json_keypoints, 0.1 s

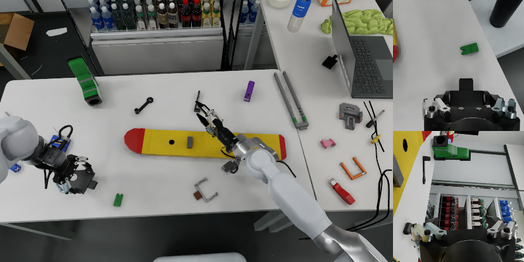R 664 21 124, 77 64 4, -9 4 100, 90. L 433 391 61, -8 -21 -97, -93 36 0, 76. Camera 168 37 896, 47 -1 -88, -3 -100 0
{"right": {"points": [572.4, -55.8, 119.0, 669.2, 18.8, 69.1, 659.8, 23.2, 178.4]}, "left": {"points": [442.2, 416.6, 177.7, 388.1, 408.9, 60.6, 477.5, 373.9, 60.9]}}

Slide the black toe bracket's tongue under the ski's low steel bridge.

{"right": {"points": [572.5, -55.9, 119.1, 669.3, 18.8, 69.4, 659.9, 23.0, 178.7]}, "left": {"points": [455.3, 384.9, 180.9, 410.5, 374.3, 62.9, 486.6, 346.7, 64.2]}}
